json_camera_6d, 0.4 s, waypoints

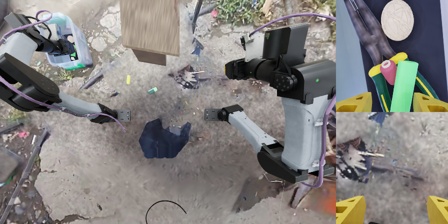R 256 -175 473, -10 -44 89, 97 -25 -2, 52. L -523 -327 665, -7 -34 94, 99 -16 2, 32. Camera 725, 0 4 -100
{"right": {"position": [0.256, -0.175, 0.473], "rotation": [-0.233, -0.861, -0.452, 0.968, -0.251, -0.020], "gripper": 0.052}, "left": {"position": [-0.523, -0.327, 0.665], "rotation": [-0.142, -0.926, -0.349, 0.987, -0.159, 0.020], "gripper": 0.032}}

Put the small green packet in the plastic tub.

{"right": {"position": [0.256, -0.174, 0.473], "rotation": [-0.233, -0.861, -0.452, 0.968, -0.251, -0.020], "gripper": 0.053}, "left": {"position": [-0.503, -0.316, 0.559], "rotation": [0.001, -0.932, -0.361, 1.000, -0.009, 0.026], "gripper": 0.032}}
